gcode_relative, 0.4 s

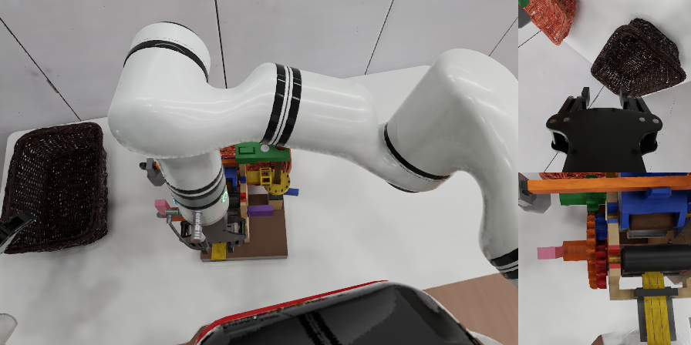R 263 69 274, -8 1 -100, -16 -99 0, 32. L 353 368 267, 69 -17 -70, -33 79 -52, 41. Camera 112 38 792, 44 -10 -89, -21 -98 0

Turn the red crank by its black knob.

T1 G91 G1 X1.2 Y-0.1 Z19.8 A0.0 B0.0 C0.0 S33.0
T2 G91 G1 X0.0 Y0.0 Z0.0 A0.0 B0.0 C0.0 S41.8
